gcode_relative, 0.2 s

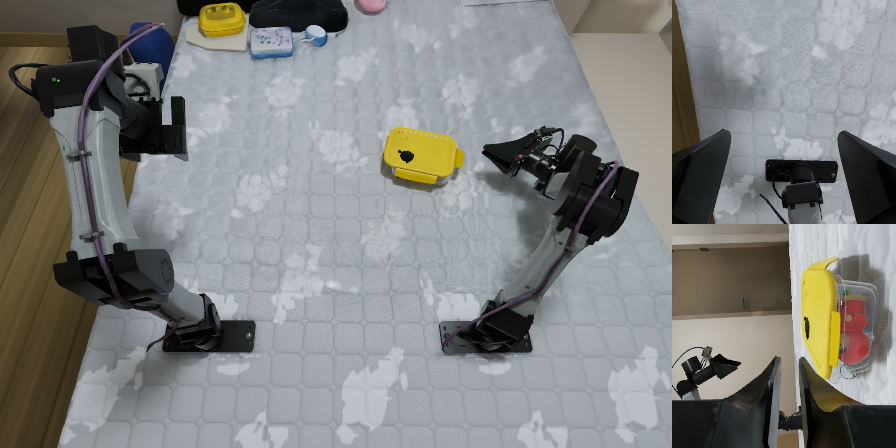R 452 -368 118, 70 71 -10, -4 -9 -99, 14. L 279 363 313, 46 2 -89, 2 -100 -1, 87. Camera -169 36 889, 46 -1 -89, 0 -100 1

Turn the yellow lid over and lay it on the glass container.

M2
